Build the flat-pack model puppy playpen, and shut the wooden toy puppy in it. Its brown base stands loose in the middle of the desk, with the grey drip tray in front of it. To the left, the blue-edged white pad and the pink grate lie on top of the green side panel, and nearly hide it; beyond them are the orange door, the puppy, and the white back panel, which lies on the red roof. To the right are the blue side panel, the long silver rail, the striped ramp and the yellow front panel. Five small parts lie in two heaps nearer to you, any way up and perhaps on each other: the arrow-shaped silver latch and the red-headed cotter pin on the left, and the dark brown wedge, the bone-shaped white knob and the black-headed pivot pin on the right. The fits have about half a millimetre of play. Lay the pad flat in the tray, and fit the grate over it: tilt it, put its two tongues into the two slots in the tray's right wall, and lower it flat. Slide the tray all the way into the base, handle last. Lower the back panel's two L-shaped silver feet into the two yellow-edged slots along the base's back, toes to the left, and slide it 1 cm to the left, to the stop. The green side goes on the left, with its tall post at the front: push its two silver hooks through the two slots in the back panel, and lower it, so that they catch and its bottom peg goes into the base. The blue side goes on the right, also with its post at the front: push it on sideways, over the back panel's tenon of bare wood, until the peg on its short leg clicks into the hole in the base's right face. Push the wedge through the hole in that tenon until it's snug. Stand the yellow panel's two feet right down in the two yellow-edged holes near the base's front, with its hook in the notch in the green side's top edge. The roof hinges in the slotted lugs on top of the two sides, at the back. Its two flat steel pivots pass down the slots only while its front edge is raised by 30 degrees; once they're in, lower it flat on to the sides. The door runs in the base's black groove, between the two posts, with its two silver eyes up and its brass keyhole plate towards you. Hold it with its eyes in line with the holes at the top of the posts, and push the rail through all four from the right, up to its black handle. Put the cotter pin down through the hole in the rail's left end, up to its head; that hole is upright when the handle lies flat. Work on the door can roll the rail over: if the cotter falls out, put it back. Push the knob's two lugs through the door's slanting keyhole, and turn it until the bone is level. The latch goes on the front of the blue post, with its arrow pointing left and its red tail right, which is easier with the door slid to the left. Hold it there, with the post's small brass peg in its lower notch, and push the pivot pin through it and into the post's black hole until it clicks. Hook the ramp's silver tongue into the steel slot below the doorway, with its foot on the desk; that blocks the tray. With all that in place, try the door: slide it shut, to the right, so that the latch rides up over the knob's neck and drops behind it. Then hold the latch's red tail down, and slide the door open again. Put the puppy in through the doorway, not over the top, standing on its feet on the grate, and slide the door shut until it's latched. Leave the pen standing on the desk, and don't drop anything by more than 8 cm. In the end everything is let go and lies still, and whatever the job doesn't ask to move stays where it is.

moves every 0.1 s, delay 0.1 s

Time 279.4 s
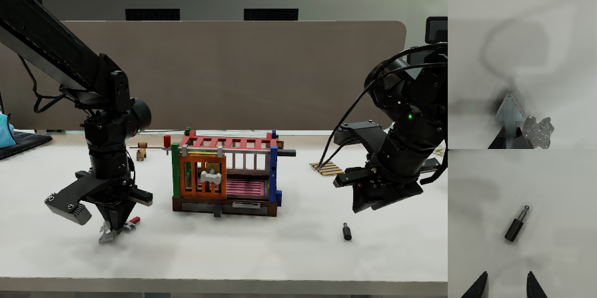C519 R553569383487589543595499532031 L453586392500600503418499557008

L500499497
L500499498
L500499498
L501499498
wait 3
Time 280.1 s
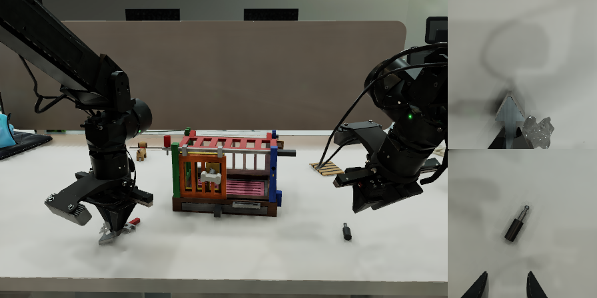C519 R553569383487589543595499532031 L453586391500600502417499556008

hold
R497503503498510501500
R494506505495520501500
R495507506495527500494
R498506505496529500494
R498506506498530499492
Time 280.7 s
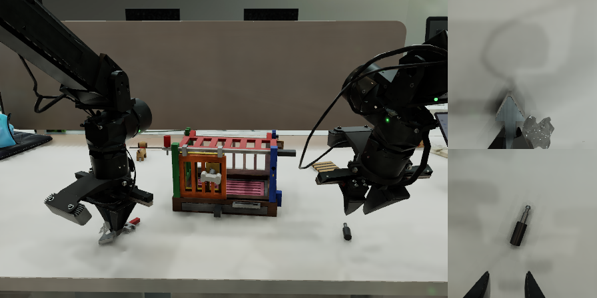C519 R551571384495592540599501511027 L453586391500600502417499556008

R496507507500530499495
R499504504501520499500
R502501502501510499500
R503499502501504499500
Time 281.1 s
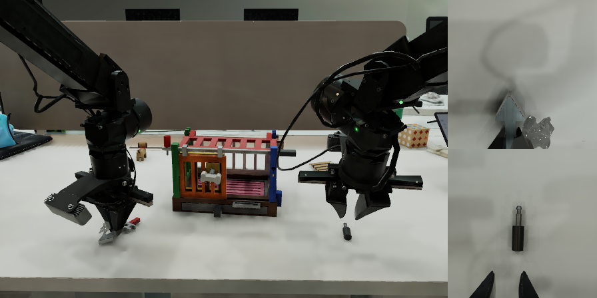C519 R549574384506592539599500484021 L453586391500600502417499556008

R502499501
R502499501
R502499501
R502500501
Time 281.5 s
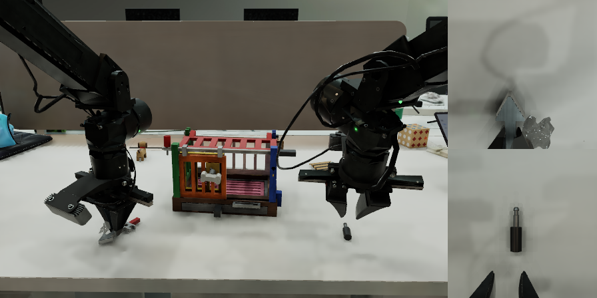C519 R550573384508592539598500481021 L453586391500600502417499556008

hold
hold
hold
R503512506 L500500500500500499514
R505525511499501500500 L500499500500500499510
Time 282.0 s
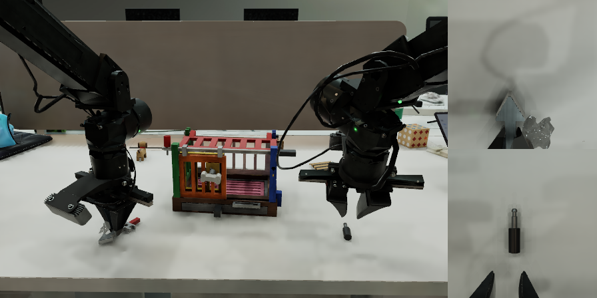C519 R550574385508592539598499481021 L453586391500600502417499556008

R504528512 L500487500500501499507
R501522511 L500475499
R499514509 L499472498502513498500
R499511506 L497478496504524497500
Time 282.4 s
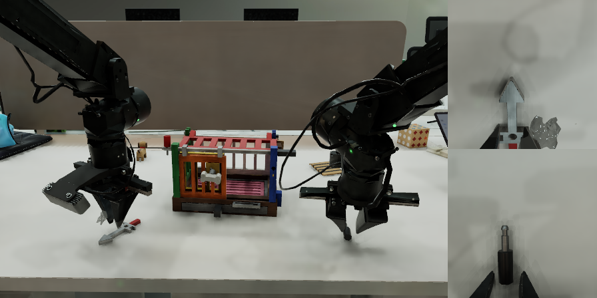C519 R552582388510592538598498479021 L453581392501600503418499557017

R498506503 L497487496505534497500
R498503501 L498491496507538496500
L499494497509540497500
L499494499510540497500
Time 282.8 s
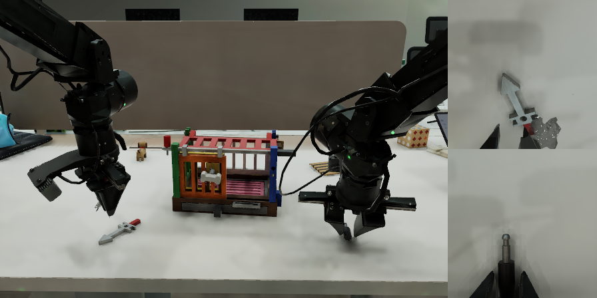C519 R552585390510592538598498479021 L452574389506600508442497581017

R499501500500499501480 L500496501511540499500
R499501499500499501480 L500497501512540500500
R499501499499499501490 L500497501513540501500
R499501499499499501490 L500497501514540501500
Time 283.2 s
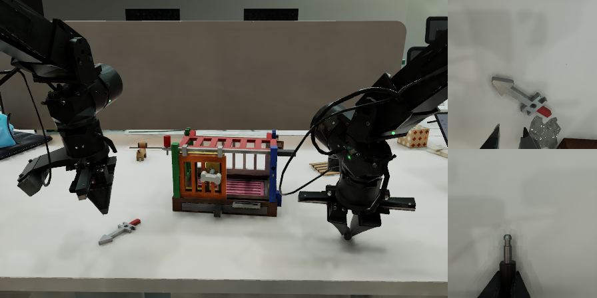C519 R552585390509592539598499480011 L452572387514598516492485598017

R499501498499499501490 L500498501515539502500
L500498502515539503500
L500498503516539505500
L500498503517538505500
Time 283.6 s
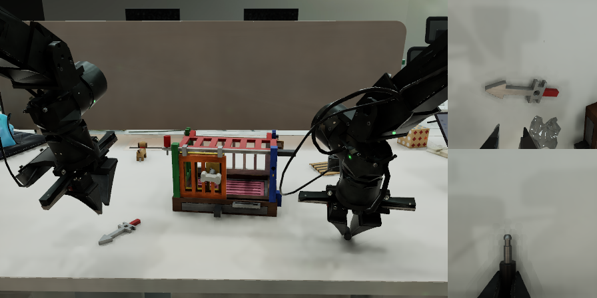C519 R552585390509592539598499480011 L451572385520595523532472590017

L500499502518538506500
L500499502518537507500
L501499503519537508500
L501499503520537509500
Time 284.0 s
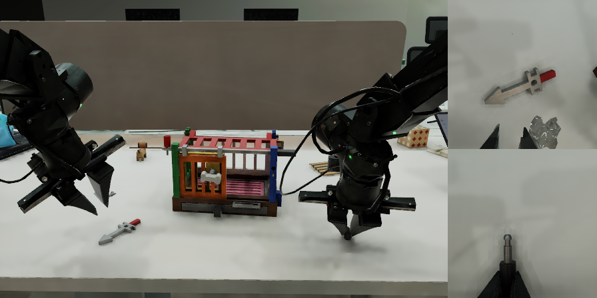C519 R552585390508592539598500480011 L450572383525592531570461560017

L500500503520536510500
L500500503521536510500
L500500503521535511500
L501500503522535512500
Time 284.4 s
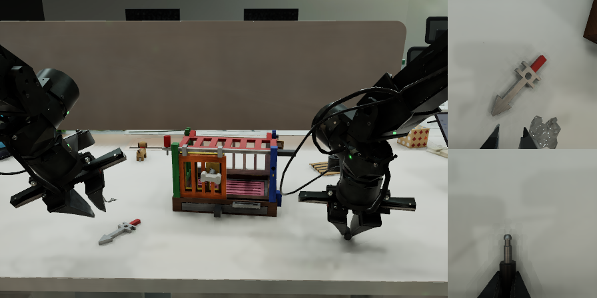C519 R552585390508592539598500480011 L449573382529588538591463516017

L500501503523534513500
L500503503523533513500
L500504503523533514500
L500505502524533515500
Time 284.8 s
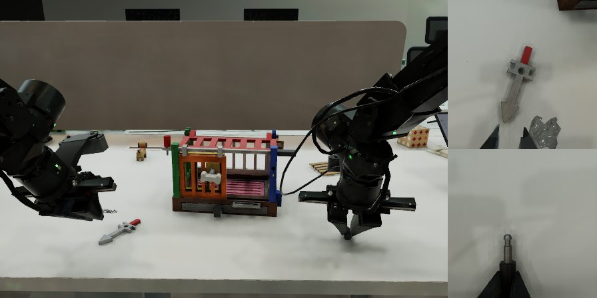C519 R552585390508592539598500480011 L447576380532582547593483466017

L501502503517521510500
L502498505509510504500
L502496506505504500500
L502497504503502499500
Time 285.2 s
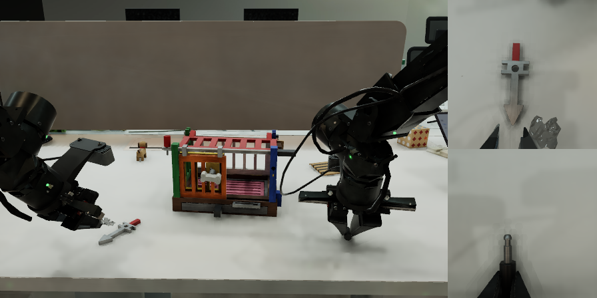C519 R552585390508592539598500480011 L447578380534579552584500445017

L502497504
L503497504
L502498503
L501499502
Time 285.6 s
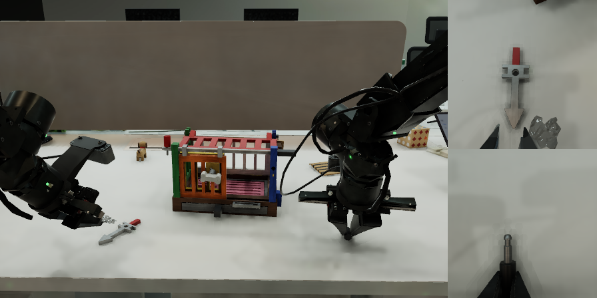C519 R552585390508592539598500480011 L447577381535577553583501444017

hold
hold
hold
R500488500 L506510508499500501500
R500477500 L512521516498500501500
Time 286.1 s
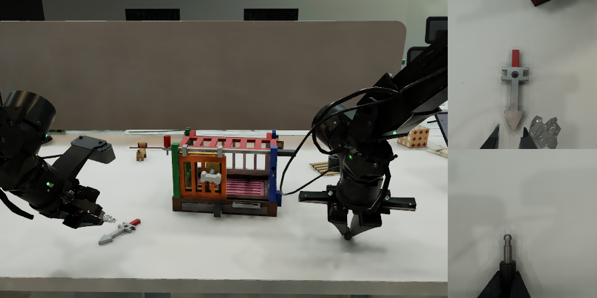C519 R552585389508592537598499480011 L447578382535577553583501444017

R493465504503501509490 L512521518
R485458509507501519490 L508515517
R480459509509499528490 L505509513
R477461509511498533490 L503507509
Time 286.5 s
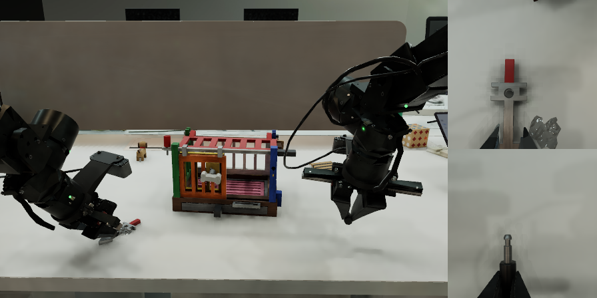C519 R550575388495593537597513481011 L451586387535579550582500443017

R474460510513495535490 L502502506
R471455512514493535490 L500501503
R479466512512495523490
R489479510508498510490
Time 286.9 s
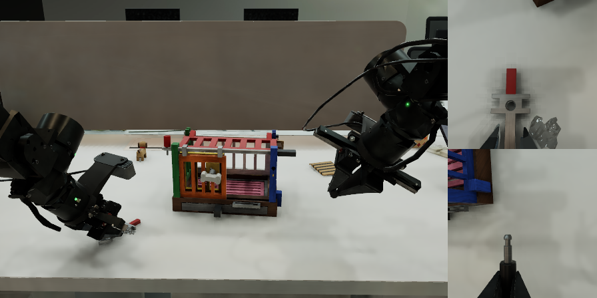C519 R543565388458580543585551487011 L452587388536578552582500443017

R496489509505500503490 L498501500499499501483
R498490509505500502490 L498501500499499501483
R498490509505500501490 L499501499499500500493
R497490509505500501490 L499501499500500500493
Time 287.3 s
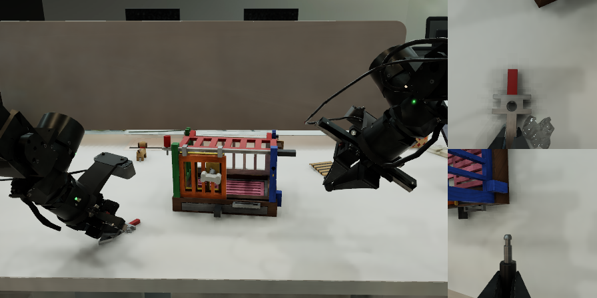C519 R541563388454578543582555489011 L452587389535578552582501443008

R498491508504501501490 L500501499500500500493
R500494505503501500490
R500497503
R500498501
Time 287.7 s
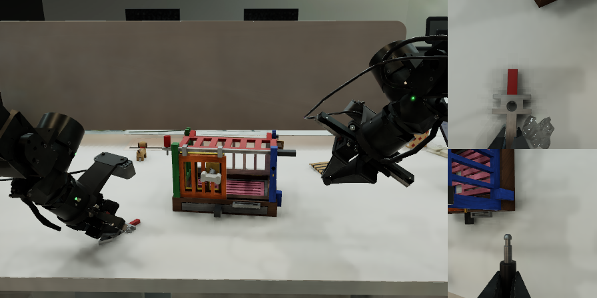C519 R541561390454576546582556490011 L452587389535578552582501443008

hold
hold
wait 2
L500487499
L501474498500501501493
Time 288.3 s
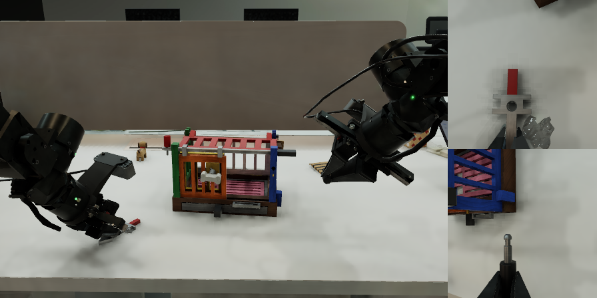C519 R541561390454576547582556490011 L452587388535578552582501443008

L514464494509509504493
L526464488516517508493
L532470486522523512493
L532475489526524514493
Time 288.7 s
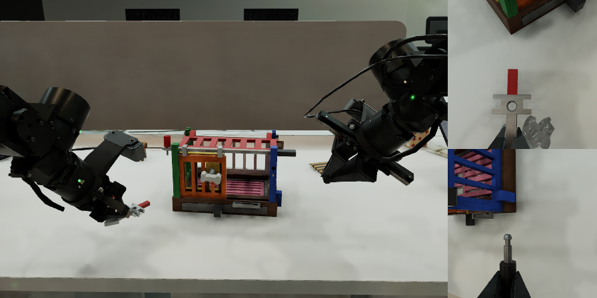C519 R541561390454576547582556490011 L458575385537574556573513433008

L531478495529525514493
L532477499531525513493
L532478502532524513493
L533478504533523513493
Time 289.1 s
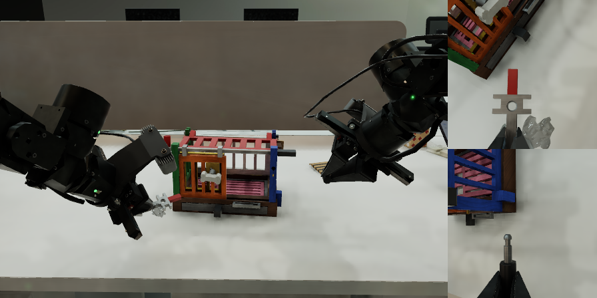C519 R541561390454575547582556490011 L468571382543564563548543424008

L535480506534521512493
L536480507535521512493
L539480509537520511493
L542479511538519510493
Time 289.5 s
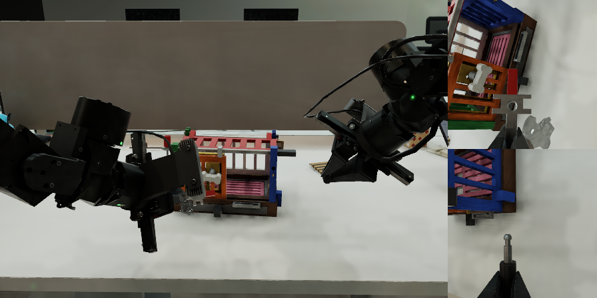C519 R541561390454575547582556490011 L482566383554546571513579440008

L546480513538516509493
L549479515538515508493
L549478518534511505493
L546480518529509503493
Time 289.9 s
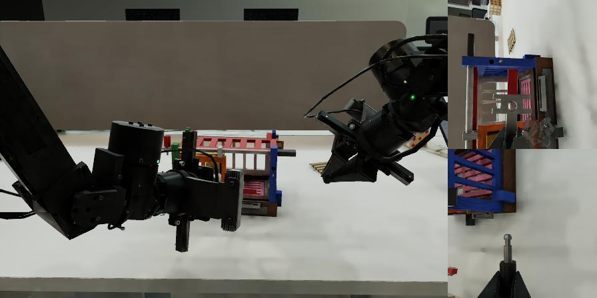C519 R541561390454575547582556490011 L496565387563528572491595471008

L536485517521506501493
L528489517515504500493
L517491515509502499493
L510493513506501499493
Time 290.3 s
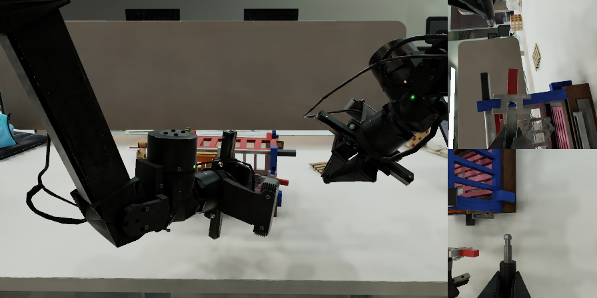C519 R541561390454575547582556490011 L511563395568513572484599497008

L506494513504501498493
L504495514503501498493
L504495513503501498493
L504495513502501498493
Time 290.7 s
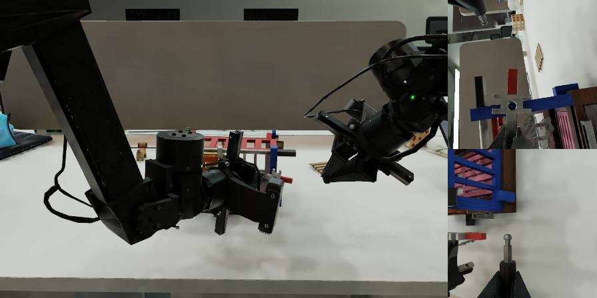C519 R541561390454575547582556490011 L513564400569512572483599500008

L503494508
L502493504
L502494501
L503494501
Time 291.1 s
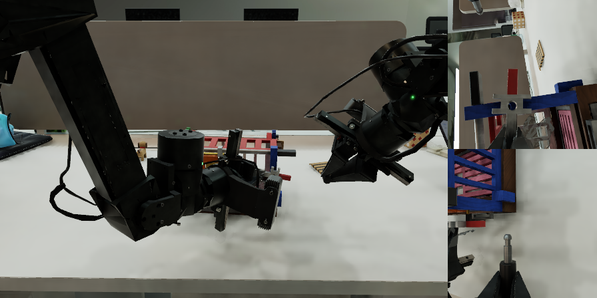C519 R541561390454575547582556490011 L512564402569511572484599500008

L502494501
L502495501
L501496500
L501497501
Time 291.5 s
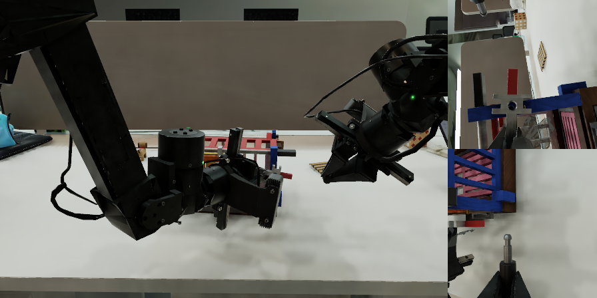C519 R541561390454575547582556490011 L513563402569510572484599501008

hold
hold
hold
hold
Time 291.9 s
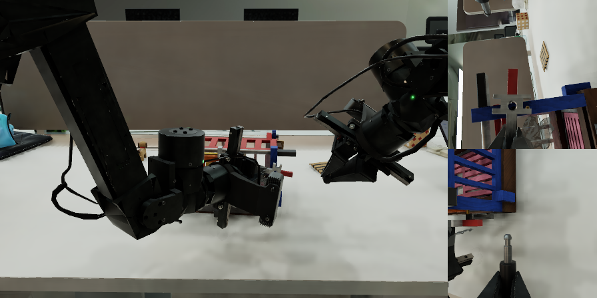C519 R541561390454575547582556490011 L513563403569509571485599501008

L499500502
L499500505
L500500504
L500501502
L500502500
hold
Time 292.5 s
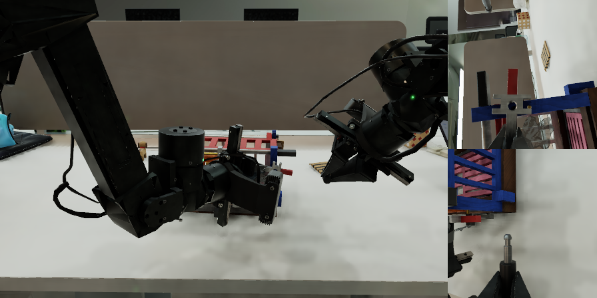C519 R541561390454575547582556490011 L513562404569509571486599502008

hold
L500502500500499500493
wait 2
L499499501
hold
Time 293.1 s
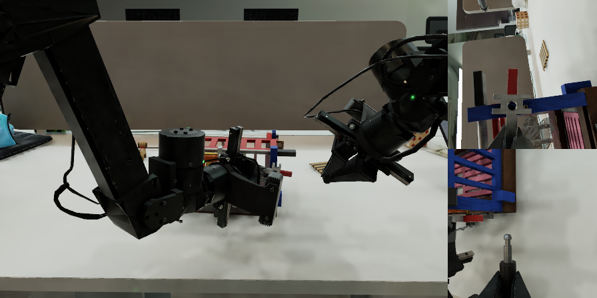C519 R541561390454575547582556490012 L513563404569509572485599501008

hold
hold
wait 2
L500500500500499500493
L500500500500498500493
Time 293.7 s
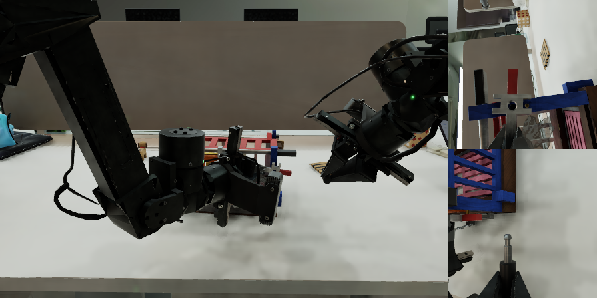C519 R541561390454575547582556490012 L513563404568509572486599502008

hold
hold
L499501501
L499500502
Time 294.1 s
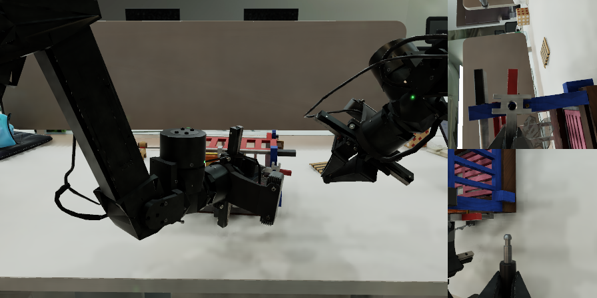C519 R541561390454575547582556490012 L513563404568509573485599502008

L500500503
L501500502
L501500503
L501500503
L501500502
hold
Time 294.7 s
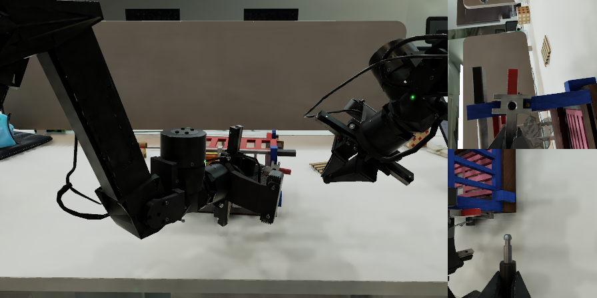C519 R541561390454575547582556490012 L513563405567508574486599502008

hold
hold
hold
hold
hold
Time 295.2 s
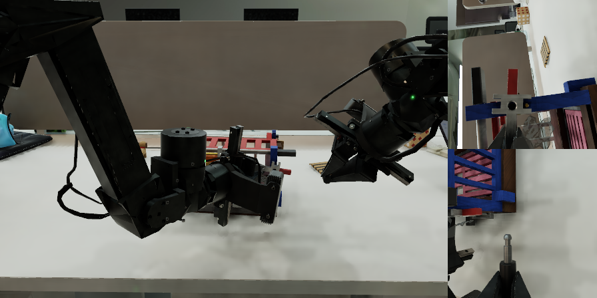C519 R541561390454575547582556490012 L513563405568509573485599502008

R502502491504503513490
R505503481507506526490
R499500485509506535490
R491494495510504538490
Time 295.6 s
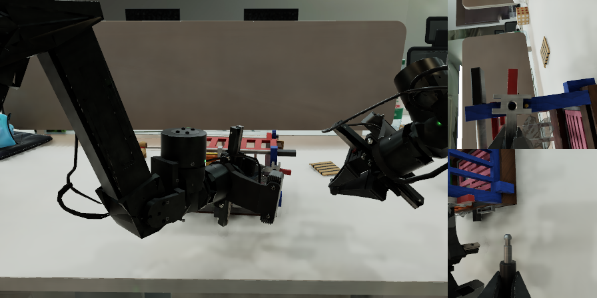C519 R543564385443564552569571488012 L513563405568509573485599502008

R484492505510500538490
R480490510510496536490
R476488515510494531490
R474486518510493527490
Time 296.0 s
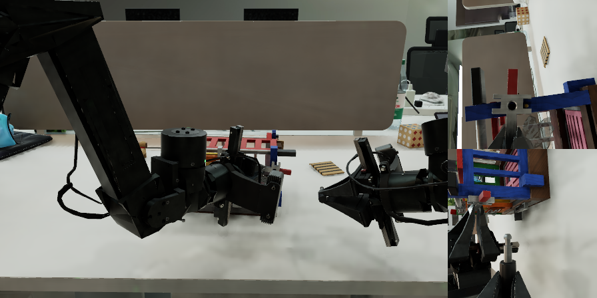C519 R538568385425535556536593491012 L513563405568509573485599502008

R474486518508494519490
R476487515506495512490
R481491511504497506490
R487497508502499503490
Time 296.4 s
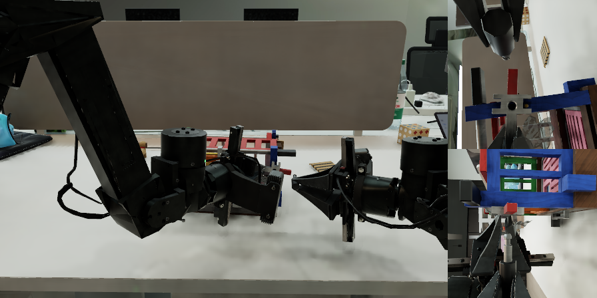C519 R527566392415509552510599499011 L513563405568509573485599502008

R490499506
R490499506
R489499505
R489500505
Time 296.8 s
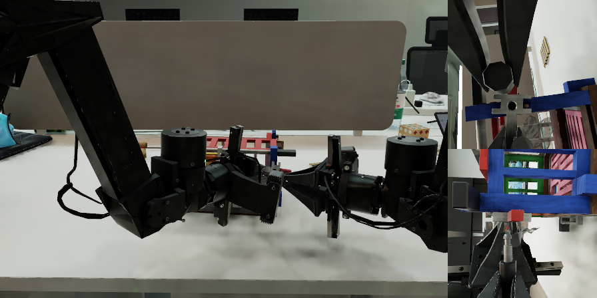C519 R522565394414507551509600501011 L513563405568509573485599502008

R494502503
R498502502
R500502502
hold
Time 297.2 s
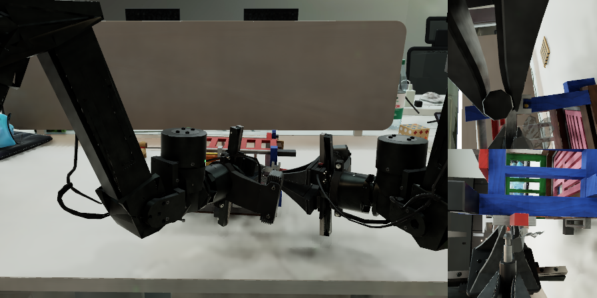C519 R520565395414507551508600501011 L513563405568509573485599502008

hold
hold
hold
hold
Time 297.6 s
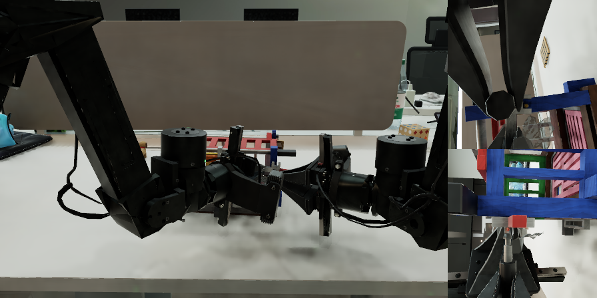C519 R520565395414507551509600501011 L513563405568509573485599502008

hold
hold
R499501501
R498502502
R499501501
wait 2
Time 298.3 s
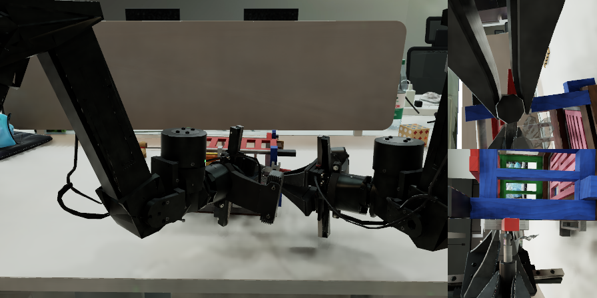C519 R519566396415507551509600500011 L513563405568509573485599502008

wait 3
R500498500500501500490
R500497500
R500498500
hold
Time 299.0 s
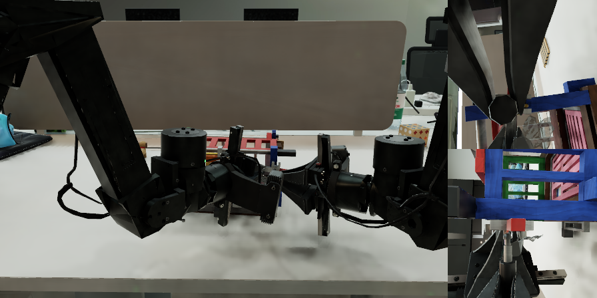C519 R519565396415507552509600501011 L513563405568509573485599502008

hold
hold
R500501500498500500490
R500500501
hold
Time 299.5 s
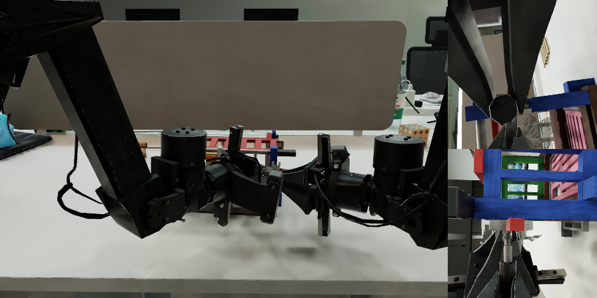C519 R519565396415508552509600500011 L513563405568509573485599502008

hold
R500499501
R499499502
R500500502
